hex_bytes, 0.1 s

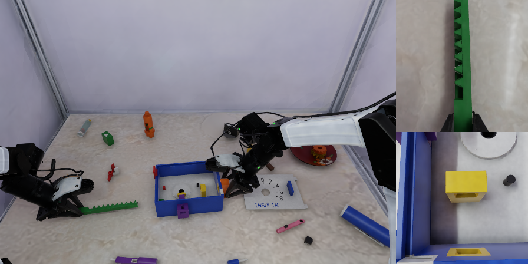R 82 605 475, -56 83 -7, -11 1 99, 54. L -332 622 410, 54 83 12, 18 2 -98, 16. Camera 665, 0 64 77, 100 0 0

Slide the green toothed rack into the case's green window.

80080080080080080079182680C8247E680182BDE0
